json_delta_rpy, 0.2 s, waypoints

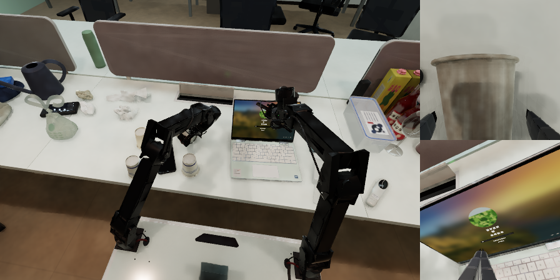R 512 -171 192, 73 12 -67, -18 -91 -37, 0. L 486 183 36, 32 48 -82, 86 -51 3, 87. Camera -195 -12 810, 65 9 -76, 14 -99 0

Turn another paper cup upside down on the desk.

{"right": {"position": {"x": 0.1, "y": -0.9, "z": -0.1}, "rotation": {"roll": 0.0, "pitch": -0.1, "yaw": 0.0}}, "left": {"position": {"x": 1.7, "y": 2.3, "z": -2.0}, "rotation": {"roll": 17.3, "pitch": -7.5, "yaw": 1.0}, "grip": 1.00}}
